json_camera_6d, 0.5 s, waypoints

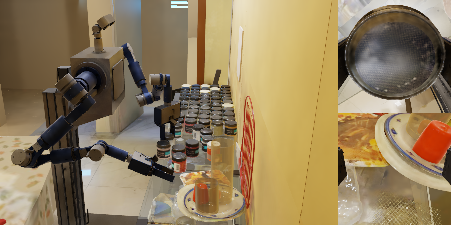R 5 255 1501, 92 39 4, 1 8 -100, 86. L -8 124 1905, 0 94 34, -66 25 -71, 69. Camera 836, 0 -94 -34
{"right": {"position": [0.005, 0.255, 1.501], "rotation": [0.390, -0.918, -0.073, 0.007, 0.082, -0.997], "gripper": 0.086}, "left": {"position": [-0.008, 0.124, 1.905], "rotation": [0.754, 0.224, -0.617, -0.656, 0.252, -0.711], "gripper": 0.069}}

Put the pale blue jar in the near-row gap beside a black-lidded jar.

{"right": {"position": [0.005, 0.255, 1.501], "rotation": [0.391, -0.918, -0.072, 0.008, 0.082, -0.997], "gripper": 0.086}, "left": {"position": [-0.008, 0.110, 1.901], "rotation": [0.755, 0.224, -0.616, -0.656, 0.253, -0.711], "gripper": 0.049}}
